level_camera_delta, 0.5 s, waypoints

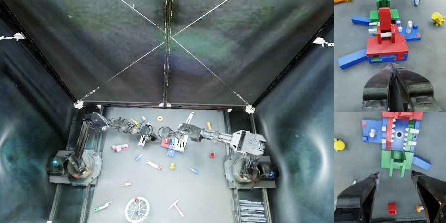R 113 1170 340, -1 100 -4, 20 4 98, 47. L -24 1253 383, 88 37 -30, -32 1 -95, 0. Camera 1269, 2 90 43, 100 -3 0

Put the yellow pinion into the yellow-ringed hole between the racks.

R488470487483460513501 L495501510500497501500
